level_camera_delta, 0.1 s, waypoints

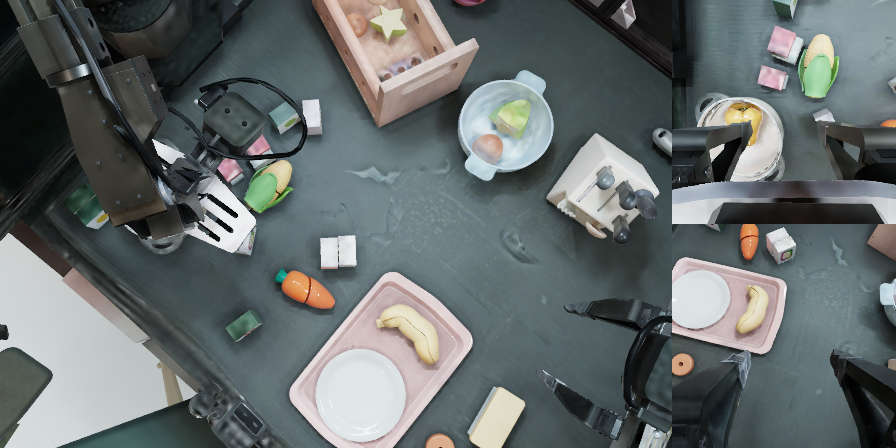R 212 542 -48, -64 70 32, 44 -1 90, 62. L -165 636 114, 1 98 20, 80 12 -59, 62. Camera 731, -1 99 13, 100 1 0

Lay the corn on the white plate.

R500500500500500500501 L540502490505498498501
